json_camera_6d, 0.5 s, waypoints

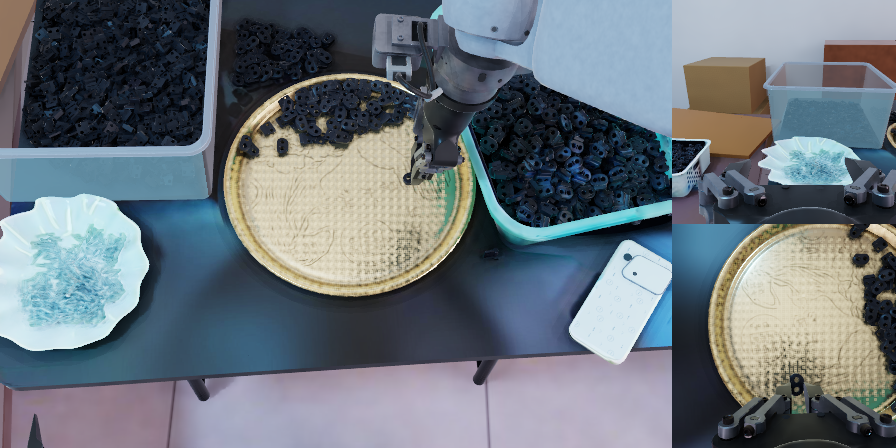R 88 -54 934, -16 43 89, -1 -90 44, 13. L -318 183 766, -12 -76 64, 99 -13 4, 90. Camera 915, 0 -43 -90
{"right": {"position": [0.088, -0.054, 0.934], "rotation": [-0.988, -0.061, -0.145, -0.009, -0.899, 0.438], "gripper": 0.013}, "left": {"position": [-0.318, 0.183, 0.766], "rotation": [-0.053, -0.638, -0.768, 0.991, -0.128, 0.038], "gripper": 0.090}}

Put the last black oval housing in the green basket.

{"right": {"position": [0.186, -0.078, 0.886], "rotation": [-0.980, 0.018, -0.196, -0.098, -0.909, 0.405], "gripper": 0.000}, "left": {"position": [-0.318, 0.183, 0.766], "rotation": [-0.053, -0.638, -0.768, 0.991, -0.128, 0.038], "gripper": 0.090}}
